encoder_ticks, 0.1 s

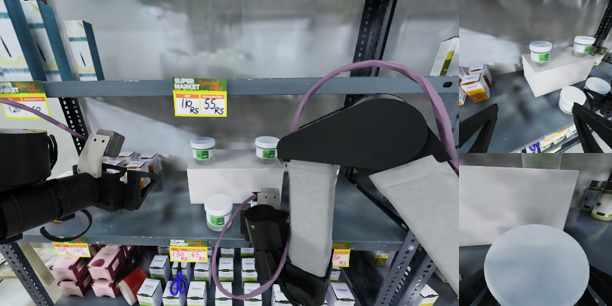R joints 55 131 34 81 59 11, 336 -85 39, 99 -9 -14, -9 -100 4, 75. L joints -25 26 12 2 -4 -1, 251 207 195, 91 -35 -21, -35 -94 0, 89. Camera -80 -4 377, 93 4 -37, 3 -100 -1
2673,3540,2437,2974,2722,2175,75,1764,2347,2181,2075,2000,2038,89

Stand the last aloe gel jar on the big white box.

2666,3397,2431,2889,2657,2110,34,1764,2347,2181,2075,2000,2038,90
